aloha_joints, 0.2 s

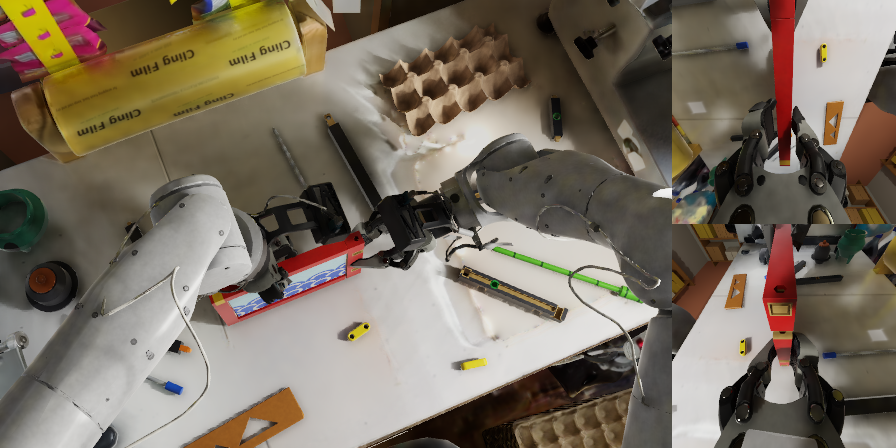R joints 37 -61 -81 -84 -25 -39 -64, 437 -123 79, 0 95 -30, 100 0 0, 19. L joints 137 79 -147 -79 -27 -37 -55, 437 -18 151, 0 -26 -97, -100 1 0, 19. Camera 200 2 1063, 28 -12 -95, -39 -92 0
[2.394, 1.376, -2.569, -1.372, -0.469, -0.648, -0.957, 0.16, 0.647, -1.072, -1.410, -1.462, -0.437, -0.672, -1.110, 0.16]

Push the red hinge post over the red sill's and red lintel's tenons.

[2.394, 1.376, -2.569, -1.371, -0.469, -0.648, -0.959, 0.04, 0.647, -1.073, -1.410, -1.462, -0.435, -0.671, -1.109, 0.03]
